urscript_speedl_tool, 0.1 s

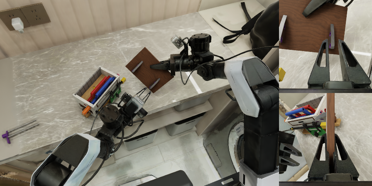R 55 542 449, -98 20 6, 16 49 86, 8. L 24 574 353, 63 -1 78, 73 34 -59, 17. Camera 675, 0 85 52, 100 0 0

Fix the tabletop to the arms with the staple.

speedl(in_tool([0.010, -0.015, 0.008, 0.01, 0.01, -0.21]), a=5) # right
rq_move(255) # right
speedl(in_tool([0.044, 0.001, -0.071, 0.06, -0.09, -0.11]), a=5) # left
rq_move(213) # left
